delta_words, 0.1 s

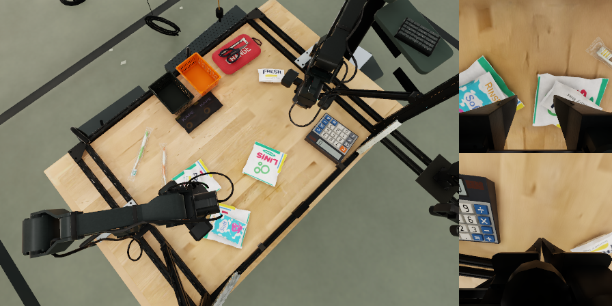R 273 812 420, 0 100 1, -82 -1 57, 0. L -131 781 8, -1 100 0, -66 -1 75, 44. Camera 888, 0 97 25, 100 0 0

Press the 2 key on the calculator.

R right 54 up 1 near 43 cw 17 L tipaway 0
